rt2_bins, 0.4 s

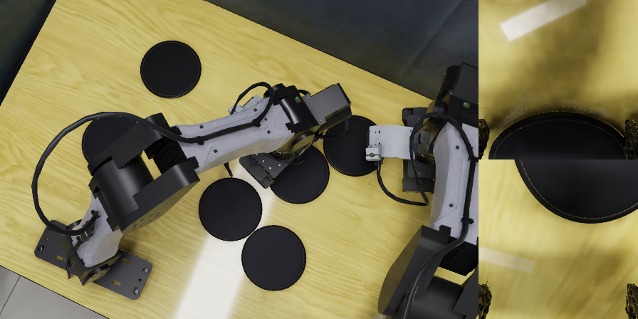R 379 -211 52, 2 -1 -100, 94 35 2, 94. L 299 5 15, 0 0 -100, 92 -38 0, 94. Camera 62 -20 1059, 19 8 -98, 40 -92 0

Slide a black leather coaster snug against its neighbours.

0 128 128 128 128 128 128 0 122 120 128 128 128 98 0
